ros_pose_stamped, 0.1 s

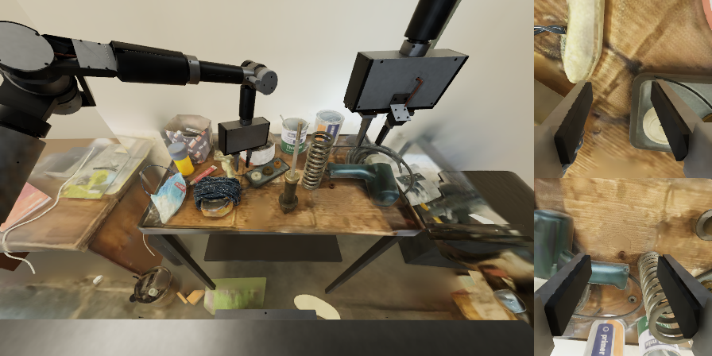R 475 -228 257, -1 -1 -100, -8 100 -1, 39. L 603 84 53, -10 15 -98, 57 -80 -18, 36. Base. Head 0 48. Camera 144 -2 496, 67 0 -74, 0 -100 0
right_pose: {position: {x: 0.4752, y: -0.2284, z: 0.2568}, orientation: {x: 0.039, y: -0.999, z: 0.007, w: 0.004}}
right_gripper: {position: 0.0391}
left_pose: {position: {x: 0.6032, y: 0.0843, z: 0.0530}, orientation: {x: -0.948, y: -0.305, z: 0.027, w: 0.088}}
left_gripper: {position: 0.0358}
base: {forward: 0.0000, left: 0.0000, turn_left: 0.000}
head: {pan: 0.000, tilt: 0.838}

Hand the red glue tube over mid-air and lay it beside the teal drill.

right_pose: {position: {x: 0.4752, y: -0.2286, z: 0.2566}, orientation: {x: 0.040, y: -0.999, z: 0.008, w: 0.004}}
right_gripper: {position: 0.0390}
left_pose: {position: {x: 0.6098, y: 0.1029, z: 0.0593}, orientation: {x: -0.974, y: -0.193, z: 0.047, w: 0.110}}
left_gripper: {position: 0.0355}
head: {pan: 0.000, tilt: 0.837}
